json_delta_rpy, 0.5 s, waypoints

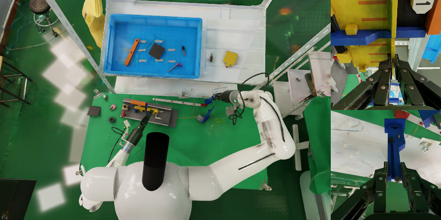R 495 -369 207, 40 16 -90, -31 95 3, 20. L 408 37 144, 85 -52 0, 0 0 100, 5. Camera 40 -42 1347, 30 -1 -95, -1 -100 1

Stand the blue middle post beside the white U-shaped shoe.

{"right": {"position": {"x": -32.7, "y": 137.4, "z": 10.2}, "rotation": {"roll": -5.7, "pitch": 5.0, "yaw": 33.3}, "grip": 0.00}, "left": {"position": {"x": 0.1, "y": 0.1, "z": 0.2}, "grip": 0.00}}
